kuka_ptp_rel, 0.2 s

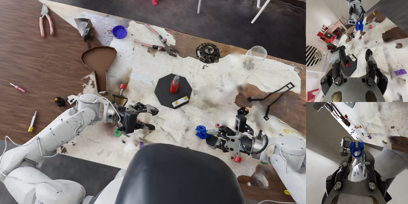R joints -62 5 64 -125 100 36 36, 307 -153 170, 13 89 -43, -66 -25 -71, 28. L joints 69 -33 -67 -122 73 -45 16, 323 58 174, 10 -98 -15, -84 0 -55, 56. Camera 159 27 868, 31 7 -95, 22 -98 0

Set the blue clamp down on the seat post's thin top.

R: PTP_REL {A1 0.22, A2 -9.50, A3 0.68, A4 0.67, A5 2.33, A6 4.92, A7 -5.42}
R: GRIP(0.4)
L: PTP_REL {A1 -1.41, A2 1.65, A3 1.94, A4 0.00, A5 -0.48, A6 1.35, A7 0.60}
L: GRIP(55.4)
